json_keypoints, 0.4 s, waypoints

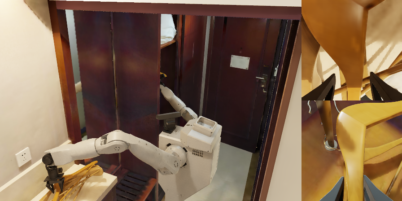R 674 -833 334, 77 -57 27, -15 -58 -80, 26. L 519 670 83, -25 12 -96, -82 -56 14, 48. Base. Head -43 18. Camera -535 1447 1196, 44 -80 -40, -88 -48 0
{"right": {"points": [581.5, -764.0, 302.3, 677.9, -819.6, 352.6, 670.9, -846.0, 316.1]}, "left": {"points": [549.4, 655.7, 198.1, 491.6, 650.9, 87.7, 547.2, 688.9, 77.9]}, "base": [0.0, 0.0, 0.000], "head": [-0.754, 0.312]}

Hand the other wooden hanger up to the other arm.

{"right": {"points": [630.0, -763.1, 303.8, 724.0, -826.4, 344.5, 721.0, -837.9, 328.5]}, "left": {"points": [550.4, 654.5, 198.6, 512.5, 663.1, 84.6, 528.9, 674.2, 81.8]}, "base": [0.0, 0.0, 0.001]}
